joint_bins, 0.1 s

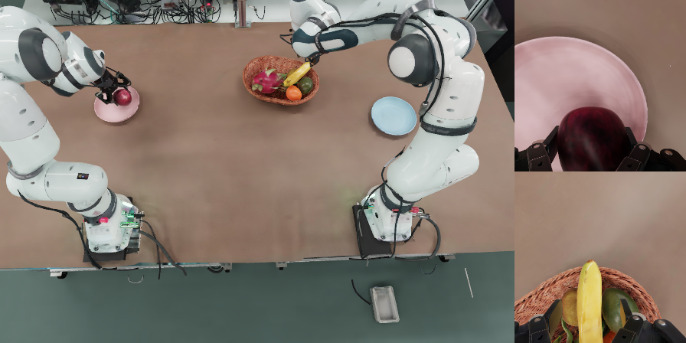R joints 13 28 15 -101 -27 127 95, 603 -260 145, 11 -20 -97, -77 -64 5, 67. L joints -5 21 8 -132 -29 152 -20, 514 551 38, 1 -18 -98, 76 -63 12, 70. Camera -301 -8 1137, 37 -2 -93, -4 -100 1

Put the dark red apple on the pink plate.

129 128 127 128 128 128 128 201 127 128 129 128 127 128 129 91
